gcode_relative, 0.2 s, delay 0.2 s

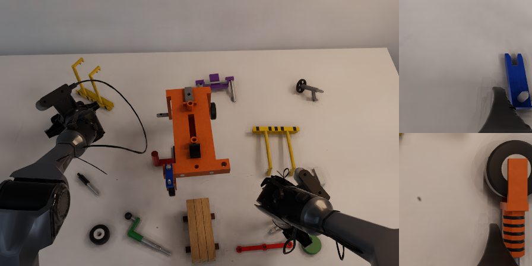R 275 -183 33, 14 -31 -94, -89 -46 2, 38. L 581 360 26, 60 48 -64, 63 -78 0, 38. Camera 15 26 813, 54 -2 -84, -3 -100 0

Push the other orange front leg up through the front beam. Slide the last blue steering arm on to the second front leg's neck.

T1 G91 G1 X0.2 Y-1.5 Z-3.7 A0.0 B0.0 C0.0 S38.1
T2 G91 G1 X2.4 Y2.8 Z-3.0 A0.0 B0.0 C0.0 S38.7
